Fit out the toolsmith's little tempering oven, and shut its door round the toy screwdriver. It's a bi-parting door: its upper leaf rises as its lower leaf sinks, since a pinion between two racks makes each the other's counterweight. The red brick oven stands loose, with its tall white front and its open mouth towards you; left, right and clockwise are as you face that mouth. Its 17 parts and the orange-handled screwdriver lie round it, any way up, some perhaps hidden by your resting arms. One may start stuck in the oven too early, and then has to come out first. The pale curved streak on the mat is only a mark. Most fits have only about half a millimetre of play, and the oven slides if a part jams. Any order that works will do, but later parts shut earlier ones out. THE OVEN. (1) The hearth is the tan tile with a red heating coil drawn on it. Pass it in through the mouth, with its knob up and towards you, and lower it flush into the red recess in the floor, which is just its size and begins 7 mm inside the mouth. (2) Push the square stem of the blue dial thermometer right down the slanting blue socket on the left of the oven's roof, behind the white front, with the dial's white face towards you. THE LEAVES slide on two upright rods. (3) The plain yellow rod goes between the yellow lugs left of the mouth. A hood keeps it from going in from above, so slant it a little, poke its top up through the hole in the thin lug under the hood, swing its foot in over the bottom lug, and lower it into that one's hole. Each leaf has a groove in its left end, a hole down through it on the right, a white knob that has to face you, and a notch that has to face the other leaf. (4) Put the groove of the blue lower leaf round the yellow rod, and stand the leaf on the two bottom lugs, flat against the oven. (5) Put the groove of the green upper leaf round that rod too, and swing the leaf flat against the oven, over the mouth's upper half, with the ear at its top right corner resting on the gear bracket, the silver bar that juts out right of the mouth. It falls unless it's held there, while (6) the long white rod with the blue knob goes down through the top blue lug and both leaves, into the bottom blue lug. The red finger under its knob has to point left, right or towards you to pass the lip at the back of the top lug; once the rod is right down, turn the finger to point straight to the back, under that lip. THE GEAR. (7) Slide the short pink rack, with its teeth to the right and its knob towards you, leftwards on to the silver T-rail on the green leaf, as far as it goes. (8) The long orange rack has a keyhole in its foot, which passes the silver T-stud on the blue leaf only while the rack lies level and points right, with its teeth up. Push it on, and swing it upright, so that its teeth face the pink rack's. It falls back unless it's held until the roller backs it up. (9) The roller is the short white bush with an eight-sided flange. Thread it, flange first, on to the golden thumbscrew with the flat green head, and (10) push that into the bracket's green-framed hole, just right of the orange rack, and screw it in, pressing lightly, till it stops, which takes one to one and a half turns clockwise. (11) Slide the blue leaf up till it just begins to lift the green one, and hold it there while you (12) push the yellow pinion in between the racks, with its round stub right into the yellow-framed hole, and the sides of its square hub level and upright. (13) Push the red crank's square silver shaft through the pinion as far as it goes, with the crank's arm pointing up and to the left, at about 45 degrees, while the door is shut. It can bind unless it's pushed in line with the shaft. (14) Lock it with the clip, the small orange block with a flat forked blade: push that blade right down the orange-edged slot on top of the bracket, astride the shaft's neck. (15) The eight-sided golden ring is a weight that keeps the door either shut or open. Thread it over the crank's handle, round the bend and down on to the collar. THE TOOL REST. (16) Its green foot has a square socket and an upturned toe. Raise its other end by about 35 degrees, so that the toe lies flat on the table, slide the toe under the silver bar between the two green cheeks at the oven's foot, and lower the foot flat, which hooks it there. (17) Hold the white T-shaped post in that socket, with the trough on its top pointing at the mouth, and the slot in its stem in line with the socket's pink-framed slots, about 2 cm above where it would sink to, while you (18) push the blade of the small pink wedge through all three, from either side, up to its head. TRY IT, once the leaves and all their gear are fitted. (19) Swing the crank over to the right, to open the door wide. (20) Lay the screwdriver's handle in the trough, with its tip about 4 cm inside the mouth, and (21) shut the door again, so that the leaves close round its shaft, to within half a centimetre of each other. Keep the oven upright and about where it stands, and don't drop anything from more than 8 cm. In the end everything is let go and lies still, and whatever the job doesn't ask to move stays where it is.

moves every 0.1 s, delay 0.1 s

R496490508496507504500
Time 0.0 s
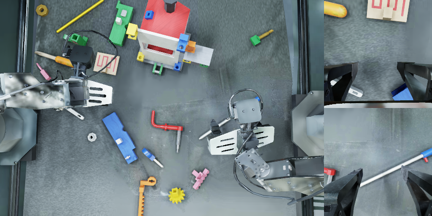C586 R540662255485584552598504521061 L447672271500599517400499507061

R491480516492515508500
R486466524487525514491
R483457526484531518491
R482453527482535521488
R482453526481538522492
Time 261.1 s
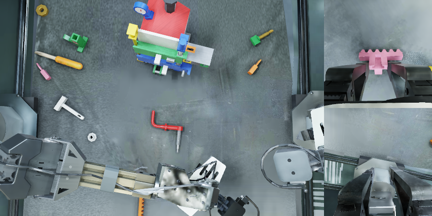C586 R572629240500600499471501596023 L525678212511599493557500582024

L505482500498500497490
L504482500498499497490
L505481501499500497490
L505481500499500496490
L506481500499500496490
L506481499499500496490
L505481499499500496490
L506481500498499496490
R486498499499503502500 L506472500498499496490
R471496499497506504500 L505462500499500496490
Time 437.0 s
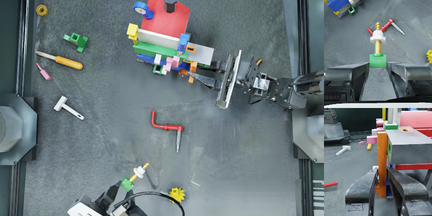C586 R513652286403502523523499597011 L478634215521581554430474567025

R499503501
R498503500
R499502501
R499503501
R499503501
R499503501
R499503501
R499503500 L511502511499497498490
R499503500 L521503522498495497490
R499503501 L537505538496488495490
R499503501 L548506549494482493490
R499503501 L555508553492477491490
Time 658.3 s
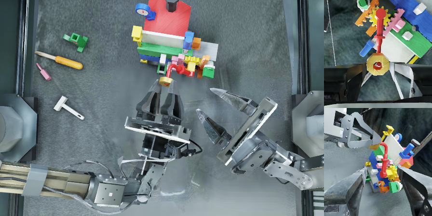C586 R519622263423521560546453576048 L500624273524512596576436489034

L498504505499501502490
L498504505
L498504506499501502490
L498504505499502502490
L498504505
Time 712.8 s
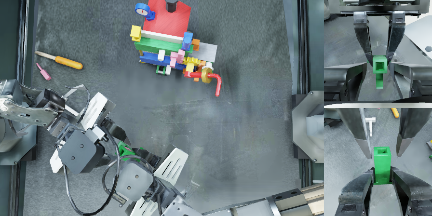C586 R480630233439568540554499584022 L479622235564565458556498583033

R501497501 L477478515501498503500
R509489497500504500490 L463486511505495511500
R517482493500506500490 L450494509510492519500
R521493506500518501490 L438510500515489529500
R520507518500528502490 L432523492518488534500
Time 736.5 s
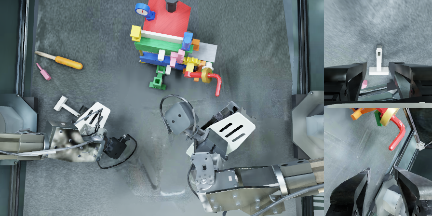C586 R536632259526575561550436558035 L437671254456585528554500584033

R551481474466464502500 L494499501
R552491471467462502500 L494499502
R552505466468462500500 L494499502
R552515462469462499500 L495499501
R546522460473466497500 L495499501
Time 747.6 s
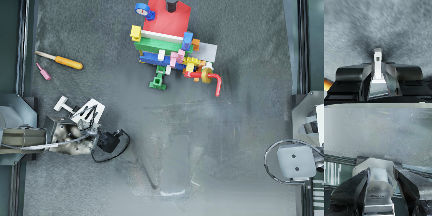C586 R572628242499600501474498596035 L431678257455584529554501584009

R500505493 L500500500500500500492
R500505493 L500500500500500500492
R500505494
R500505494
R500505493
R500505493
R500505494
R500505493
R500505494
R500505494
R500505494
R500505493
R500505494
R500505493
R500505494
R500505493
R500505493
R500505494
R500505494
R500505493
R500505493
R500505494
R500505494
R500505493
R500505494
R500505494
R500505494
R484502493498503500500 L500489500
R470500493497508502500 L500479500
R447495493494519506500 L507465497504505495492
R432492493492528510500 L515456494508510490492
R423489493491534512500 L535451483515518482492
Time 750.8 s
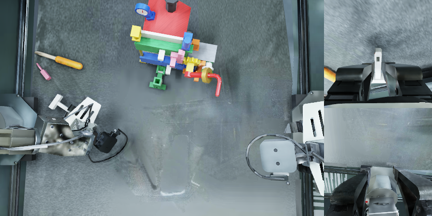C586 R561626242494600499489501599035 L430671258456584532555497583009

R420486492491537514500 L551450475521524477492
R419483491490537515494 L562452468525529473492
R420481491490537515494 L565453466527530472492
R420479492491536515494 L567451465527530472492
R420478492492536515500 L567450465528530471492
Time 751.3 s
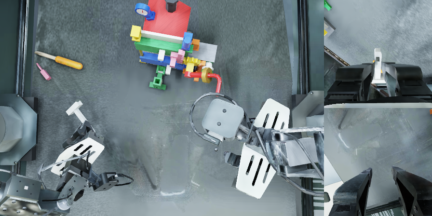C586 R528620240473596496545517588030 L451651248501573569571451550009

R420478491492535515500 L565448465527529472492
R421479489492534515500 L563446464526528472492
R427491489493530514500 L555449468521523477492
R433501490494527513500 L546455471516518482492
R451512492496517510500 L529470481509510489492
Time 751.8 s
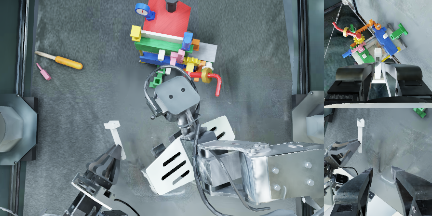C586 R495614240455589507580537547028 L476632236550534580558419498009

R466519492498508507500 L515483488504505494492
R482513491499502504500 L507491492501503497492
R491504490 L505493493500502498492
R496499489499498502500 L504494493
R497497489499498502500 L504494494
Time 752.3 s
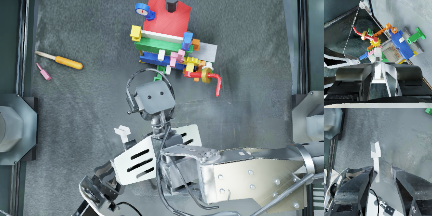C586 R484620241451586512583543535028 L480628234556526578553416490009

R497496490498498502500 L504494493
R498496489498498502500 L504494494
R498497489499498502500 L504494494
R498497490499498502500 L504494493
R498497490499498502500 L504494494
R498497489 L504494494
R498496489499498502500 L504494493
R498496489499498502500 L504494494
R498497490 L504494494
R499497489 L504494494
R499497489 L504494494
R499497491 L504494494
R499498492 L503496494
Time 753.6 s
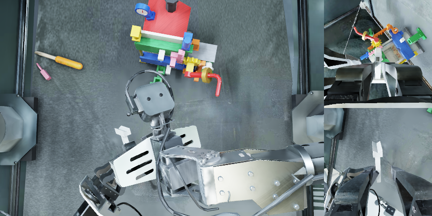C586 R484619240450586511583543535028 L481627234556526578553416490009

R499497493 L502497496
R499498493 L501498498
R499498492
R499498492
R499496492
R499498493
R500497493
R499498493
R499497493
R497500492
R495503492
R494505492
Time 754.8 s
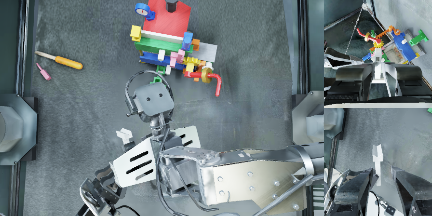C586 R484620240450586511583544535028 L482626233558526578552415490009

R494504492
R494503492
R495502492
R495502492
R495502493
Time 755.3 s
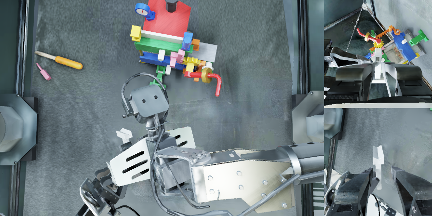C586 R482623239450586511583543535028 L482626233558526578552415490009

R495501493
R495502492
R495501493
R496501493
R496500493
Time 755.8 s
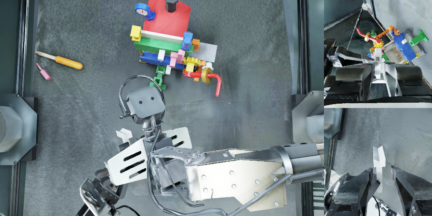C586 R481625239450586511583543536028 L482626233558526578552415490009

R496500494
R495502494
R495502494
R496501495
R496498495
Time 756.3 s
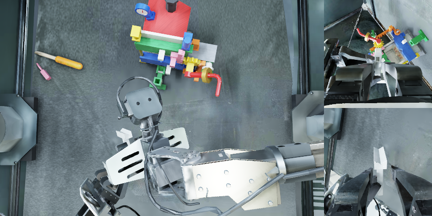C586 R480627239450586511583543536028 L482626233558526578552415490009

R497497495
R498497496
R498496496
R498497495
R498496495
R498496496
R498497495
R498497495
R498497495
R498496496
R498496496
R498495495
R498497496
R498497496
R498497495
R498496496
R498496495
R498496496
R498496495
R498497496
R498497495
R498496495
R498496495
R498496496
R498495495500500502494
R498495495500500502494
R498495494
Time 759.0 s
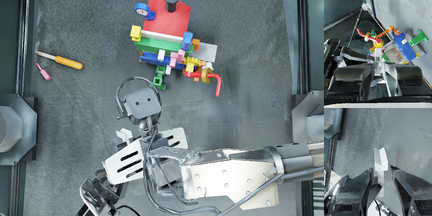C586 R479627239450586511583544535025 L482626233558526578552415490009

R498494493
R499495493
R499496494
R499497494
R499497494
R500498494
R500498494
R499498494
R500498494
R500498494
R500498494
R500498494
R500498494
R500498494
R500498495
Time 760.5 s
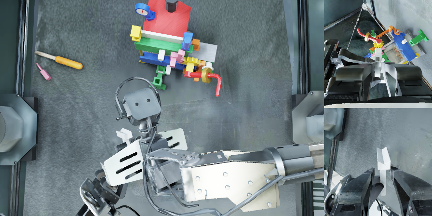C586 R479626238449585511582545535023 L482626233558526578552415490009

R500498497
hold
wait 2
R500499501500500500493
R500500501500500500493
R500500501500500500480
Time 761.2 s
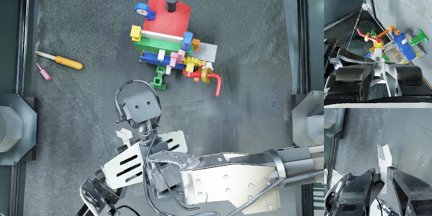C586 R479626237449585511582545536019 L482626233558526578552415490009

R500499501500500500483
R499499500500499501492
R500498501500500501492
R500499501500500501492
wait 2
R499498501
R499498502
R500498501
R500498501
R499498502
R500498502
R500498501
R499498502
R499498502
R500498501
R500497502
R499498502
R500498501
R500497502
R499498502
R500498501
R499498502
R499498502
R499498502 L500500501500500499514
R499498502 L500499501500500499514
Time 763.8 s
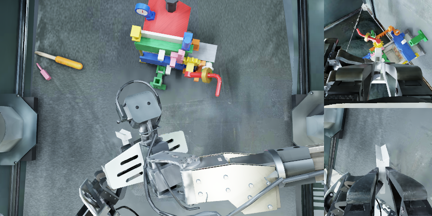C586 R479626237449585511582545536009 L481626232558526577552415490010

R499498502 L500500501500500500511
R501499502 L498502501
L497502502
L497502501
R501499502 L497502502
L491499493
L484496485
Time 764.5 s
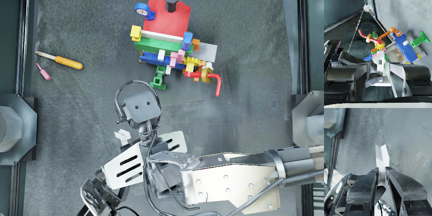C586 R479626237448585511582545536009 L482626232559525577551415489022

L479494479499497498500
L476493473498496496500
L471498483496487487500
L467505493495479480500
L463514509494472473500
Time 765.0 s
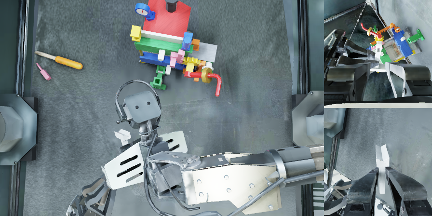C586 R479626237448585511582545536009 L474624225554521582542409496022

L461520520494469470500
L461525530494468469500
L461527536494467469500
R507491498502501499492 L460528541494466470505
R513481497505503498492 L460529542494466471505
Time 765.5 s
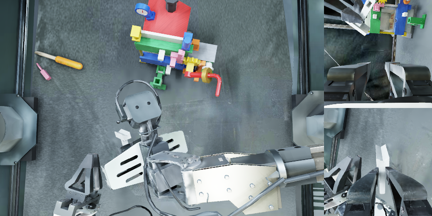C586 R479625237449585511582545536009 L460632234521512597488402515023

R517483497516509497492 L459529541494465471500
R518492494525513495492 L458529541494465471500
R516510502533517492492 L457528539494466471500
R512526512538520490492 L457527538493466470500
R509532531541522490492 L457525536492467470500
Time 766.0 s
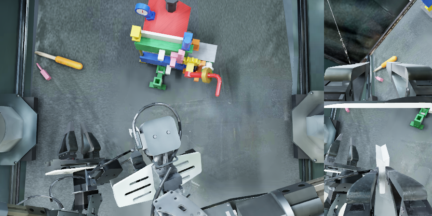C586 R486622239459580545591530530009 L445645251480523595435424504026

R509530543542523490492 L458525535492467470500
R510525556541523490492 L458525533492467469500
R512522564541523490492 L457526531491467469500
R512519571538523492492 L457526530491467469500
R512519575536522492492 L457528529491467469500
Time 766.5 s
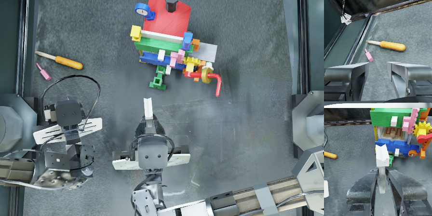C586 R490634259491541591600505507009 L430655267457551575410466471026

R511524562531519493492 L458530527492469471500
R509528548526515494492 L460533525492470473500
R505528527518510496492 L466532519493479482500
R502527512511505498492 L471531515495486490500
R501517503506502499492 L480521507497494497500
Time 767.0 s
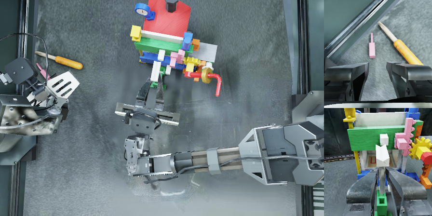C586 R493645281516504599599499484009 L417667279459576551422500437026

R501509500503501499492 L486511501498497501500
R501503500 L489505497498498503500
L490504495499499504500
L489504495499499504500
R502502500 L490504495499499504500
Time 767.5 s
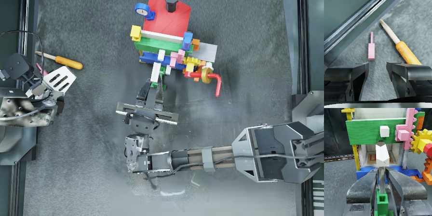C586 R493648281517502599599499483009 L415670282461578549424503435026

R501501499 L489503495498499504500
L489504495498499504500
R501502500 L489503495498499504500
L490504495498499504500
L490503495498499504500
L489503495498499504500
R500502500 L490503495498499504500
L489504495498499504500
L490503495499499504500
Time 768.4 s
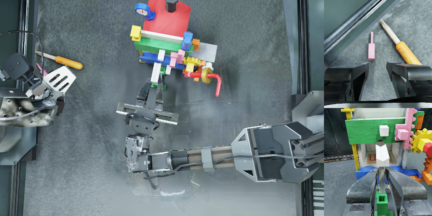C586 R493648281517501598598499483009 L415670282461578549424503435026

L489504495498499504500
L489503495498499504500
L489503495498499504500
L489503495499499504500
L489503495499499504500
L489503495498499504500
L489503495498499504500
L489503495499499504500
L489503495499499504500
L489503495498499504500
L489503495498499504500
L490503495498499504500
R501501500 L490503495499499504500
R501503500 L490503495499499504500
R500504499 L489503495498499504500
R500505499 L490503495498499504500
R501505499 L490503495499499504500
R501504499 L489503495499499504500
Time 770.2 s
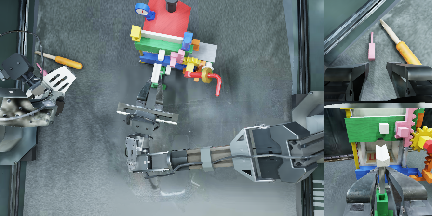C586 R493649281517500598598499483009 L415670281461578549424503435026

R500505498 L489503495498499504500
R500505498500500500492 L490503495498499504500
R500503499 L490503495498499504500
R500503499 L490503495499499504500
R500503499 L489503495499499504500
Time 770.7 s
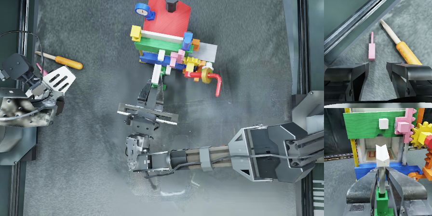C586 R494651281518500598598499482009 L415670281461578549424503435026

R500504499 L489503495498499504500
R500504499 L490503495498499504500
R500504499 L490503495499499504500
R500503499 L490503495499499504500
R500503499 L490503495498499504500
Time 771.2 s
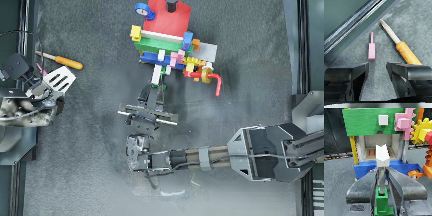C586 R494652281518500598598499482009 L415670281461578549424503435026

R499503499 L489503495498499504500
R500504499 L489503495498499504500
R500504499 L489503495499499504500
R500504499 L490503495499499504500
R500505500 L490503495498499504500
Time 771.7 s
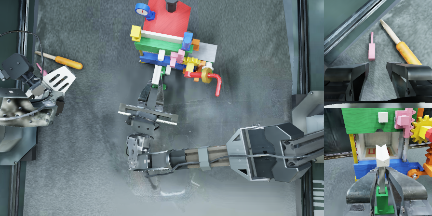C586 R494653281518500598598500482009 L415670281461578549424503435026

R499505499 L490503496498499504500
R500506499 L490503495499499504500
R500507499 L489503495499499504500
R499506499 L489503495498499504500
R499506499 L490503495498499504500
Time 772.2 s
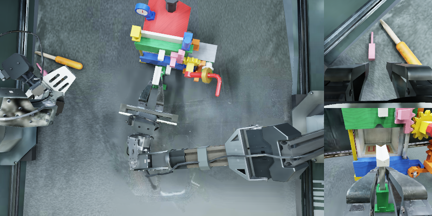C586 R494655281518500598598500482009 L415670281461578549424503435026

R500506500 L490503495499499504500
R500506500 L489503495499499504500
R500506500 L490503495498499504500
R500507499 L490503495498499504500
R500507500 L489503495499499504500
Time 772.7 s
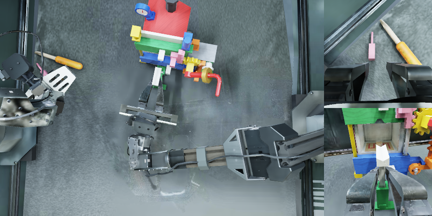C586 R494657281518500598598500482009 L415670281461578549424503435026

R500507500 L490503495499499504500
R500506500 L490503495498499504500
R500506500 L490503495498499504500
R500504500 L489503495499499504500
R500502500 L490503495499499504500
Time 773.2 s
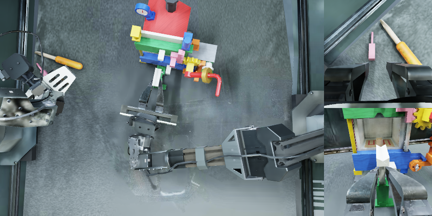C586 R494659281517500598598500483009 L415670281461578549424503435026

L490503496498499504500
L490503495498499504500
L489503495498499504500
L489503495499499504500
L489503495498499504500
L490503495498499504500
L489503495499499504500
L489503495499499504500
L490503495498499504500
L490503495498499504500
L490503495499499504500
L490503495499499504500
L489503495498499504500
L490503496498499504500
L489504495498499504500
L490503495499499504500
L489503495499499504500
L490503495498499504500
L490503495498499504500
L490503495499499504500
L490503495499499504500
L490503495498499504500
L490503495498499504500
L488506497498499504500
L487508499498499504500
L486509500499499504500
L485509500499499505500
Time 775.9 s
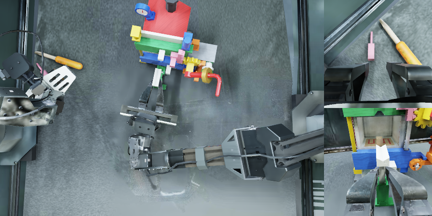C586 R494660281517500598598499483009 L415671282461578549424503435026

L485508499499499505500
L486507499498499504500
L486507498498498504500
L486508498498498504500
L486507498498499504500
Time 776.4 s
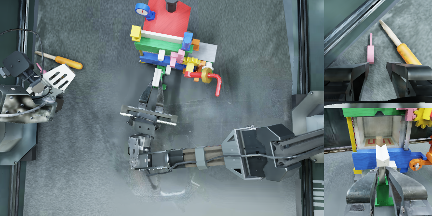C586 R494660281517500598598499483009 L414673284461578549424503435026

L486507498499499504500
L486507497499498504500
L486507498499498504500
L486507497498498504500
L486507497498499505500
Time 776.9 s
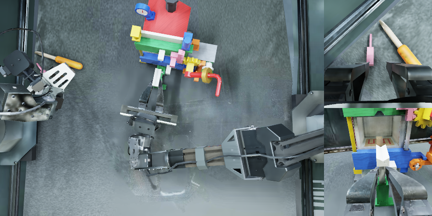C586 R494660281517500598598499483009 L413675285461578549424503435026

L486507497498499505500
L486507497498499504500
L486507497499498504500
L486506497499498504500
L486505496498498504500
